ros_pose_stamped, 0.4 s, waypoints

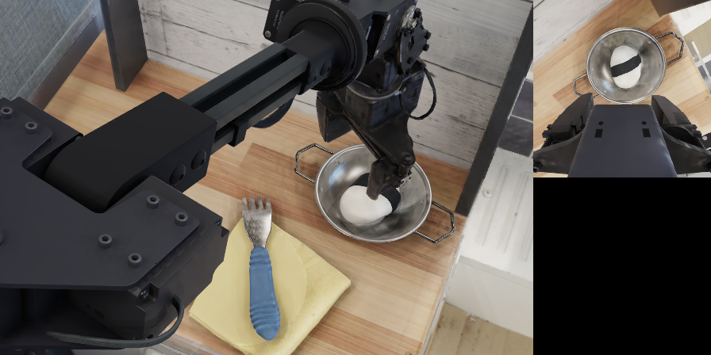R 354 -61 94, 3 0 -100, -55 -83 -2, 55. Camera 5 -141 605, 49 22 -84, 41 -91 0
pose: {position: {x: 0.3537, y: -0.0608, z: 0.0944}, orientation: {x: -0.957, y: 0.290, z: -0.016, w: 0.005}}
gripper: {position: 0.0554}

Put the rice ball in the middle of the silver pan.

pose: {position: {x: 0.3442, y: -0.0470, z: 0.1079}, orientation: {x: -0.956, y: 0.294, z: -0.009, w: 0.003}}
gripper: {position: 0.0560}
